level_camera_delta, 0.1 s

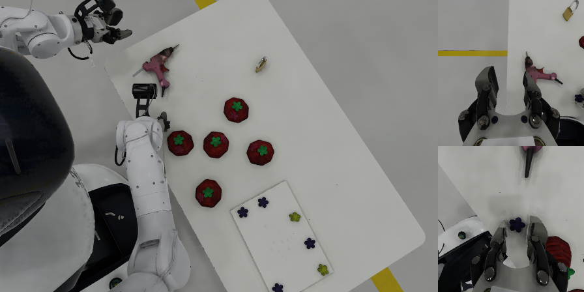R -195 1091 300, 0 91 42, 100 0 0, 39. L -274 954 549, 69 58 44, 53 0 -85, 55. Camera 1107, 0 98 20, 100 0 0

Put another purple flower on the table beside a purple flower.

R500485500500500500501 L500500500500500500501
